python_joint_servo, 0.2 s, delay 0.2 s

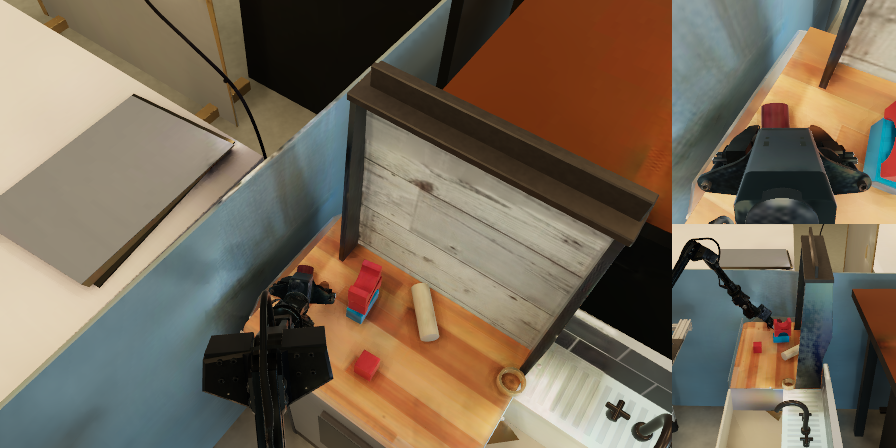R joints 42 44 15 -146 16 159, 352 276 17, 62 32 -71, 46 -89 0, 46. Camera 35 -24 843, 44 34 -83, 60 -80 0
arm.servo_j([0.739, 0.762, 0.256, -2.551, 0.276, 2.768])
arm.gripper.move(0.046)

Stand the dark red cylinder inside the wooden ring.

arm.servo_j([0.739, 0.732, 0.284, -2.477, 0.222, 2.689])
arm.gripper.move(0.041)
